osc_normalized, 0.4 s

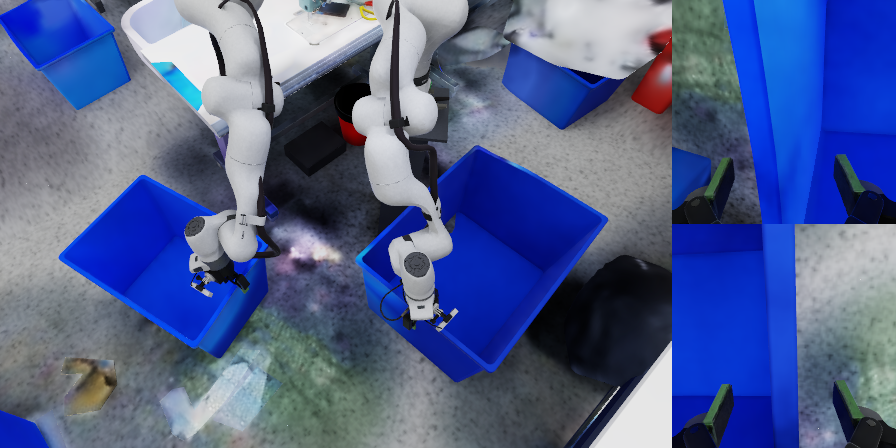R -623 -410 408, -5 -18 -98, -82 57 -6, 82. L -590 229 372, -11 -18 -98, 37 91 -21, 82. Camera -1141 -247 1802, 51 10 -86, 15 -99 -3

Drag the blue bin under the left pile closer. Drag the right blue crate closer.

[-0.008, 0.006, -0.014, 0.000, 0.000, 0.000, 0.51, 0.004, 0.016, -0.002, 0.004, 0.001, 0.002, 0.45]
